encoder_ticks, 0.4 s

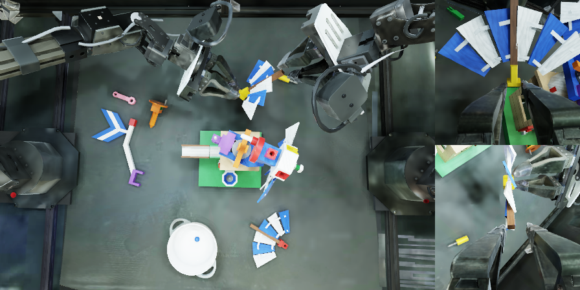R joints -39 -15 22 28 55 -110, 179 -117 242, 0 61 -79, 47 69 54, 21. L joints 39 19 15 94 -57 -95, 164 -28 159, -38 -85 -36, -85 18 49, 15. Camera 2 -4 694, 9 2 -100, 1 -100 -2
1600,1877,2293,2365,2672,795,21,2496,2266,2215,3116,1395,970,15

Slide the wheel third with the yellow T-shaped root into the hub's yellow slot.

1608,1890,2306,2366,2652,793,21,2496,2266,2215,3116,1395,971,0
